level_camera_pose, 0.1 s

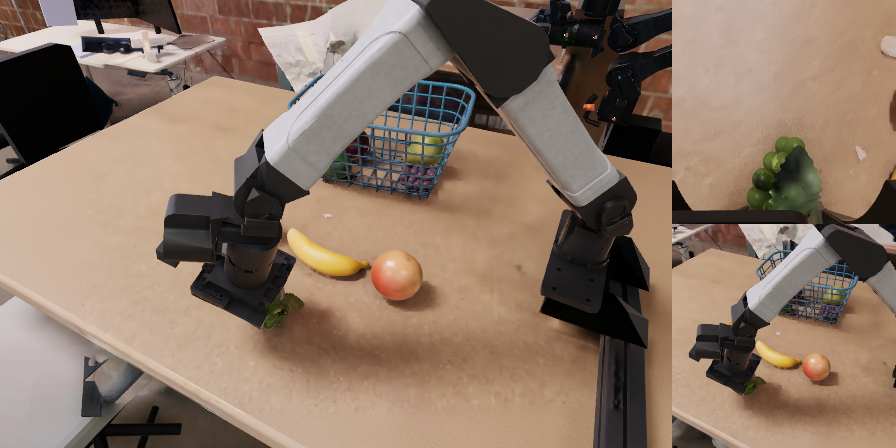R -108 483 405, -29 90 33, 37 -21 90, 54. Camera 515, -1 63 78, 100 2 0
R473621351471590533537479590054

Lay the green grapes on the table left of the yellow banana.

R474622352473590534538478590014
